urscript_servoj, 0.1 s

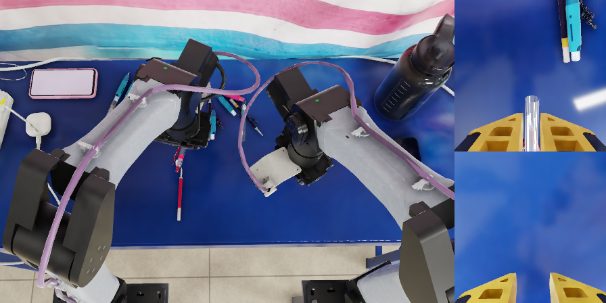R joints 25 91 61 -60 0 -98, 242 -117 65, 0 -1 -100, 84 54 -1, 21. L joints -25 102 72 -57 -1 -12, 301 90 65, 7 -1 -100, -24 -97 0, 8. Camera 1 25 847, 33 -2 -94, -2 -100 1
servoj([0.4421, 1.5926, 1.0584, -1.0404, 0.0022, -1.7036]) # right
rq_move(198) # right
servoj([-0.4354, 1.7782, 1.2619, -0.9899, -0.0165, -0.2020]) # left
rq_move(232) # left

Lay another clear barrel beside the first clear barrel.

servoj([0.4779, 1.7057, 1.1663, -1.0250, -0.0003, -1.5400]) # right
rq_move(196) # right
servoj([-0.3847, 1.6799, 1.1334, -0.9226, -0.0329, -0.1754]) # left
rq_move(255) # left
